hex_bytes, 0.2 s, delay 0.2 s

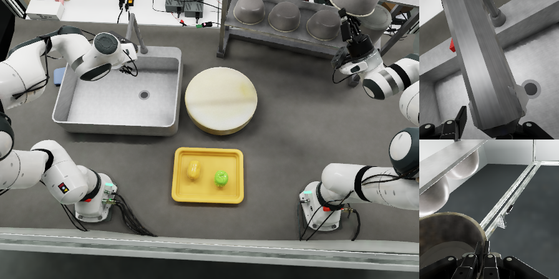R 469 658 721, -60 -55 58, -57 -22 -80, 7. L -397 962 705, -22 89 39, 87 36 -34, 45. Camera 1220, 1 94 35, 100 -1 0

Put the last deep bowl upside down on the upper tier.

7F26F87F08097FB7E8FFF81B7B7834788833776801
